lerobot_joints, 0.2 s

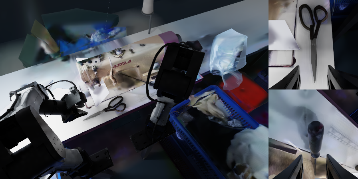R joints -49 93 56 -53 -20 93, 216 -324 55, 25 22 -94, -62 79 2, 35. L joints 9 84 51 -64 39 101, 217 88 100, 0 -64 -77, -100 -2 2, 40. Camera -126 2 703, 47 -24 -85, -44 -90 0
{"right_j1.pos": -49.1, "right_j2.pos": 93.1, "right_j3.pos": 55.9, "right_j4.pos": -52.9, "right_j5.pos": -19.6, "right_j6.pos": 92.7, "right_grip.pos": 35, "left_j1.pos": 9.3, "left_j2.pos": 84.1, "left_j3.pos": 50.7, "left_j4.pos": -64.4, "left_j5.pos": 39.1, "left_j6.pos": 100.7, "left_grip.pos": 41}

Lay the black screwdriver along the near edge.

{"right_j1.pos": -48.9, "right_j2.pos": 93.1, "right_j3.pos": 55.6, "right_j4.pos": -52.4, "right_j5.pos": -19.7, "right_j6.pos": 92.8, "right_grip.pos": 37, "left_j1.pos": 9.3, "left_j2.pos": 84.1, "left_j3.pos": 50.7, "left_j4.pos": -64.4, "left_j5.pos": 39.1, "left_j6.pos": 100.7, "left_grip.pos": 40}
